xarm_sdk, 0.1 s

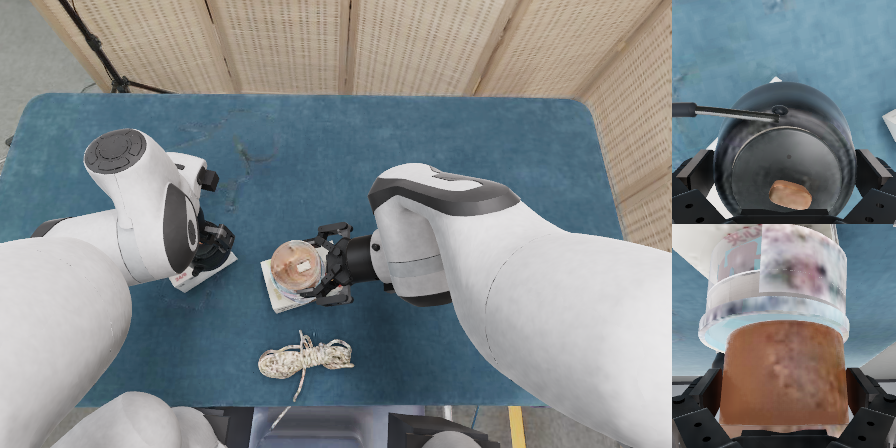R 324 48 135, -7 83 -55, -100 -8 0, 75. L 364 249 115, -1 0 -100, -14 -99 0, 85. Camera 147 -14 850, 35 2 -94, 9 -100 1
right.set_servo_cartesian([324.1, 47.8, 134.8, 179.6, 56.6, -85.9])
right.set_gripper_position(752)
left.set_servo_cartesian([363.7, 248.9, 115.1, 179.8, 0.4, -7.9])
left.set_gripper_position(848)

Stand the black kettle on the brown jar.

right.set_servo_cartesian([329.2, 51.4, 132.9, 179.7, 57.0, -85.5])
right.set_gripper_position(353)
left.set_servo_cartesian([362.7, 248.5, 117.2, 180.0, 0.1, -7.6])
left.set_gripper_position(850)
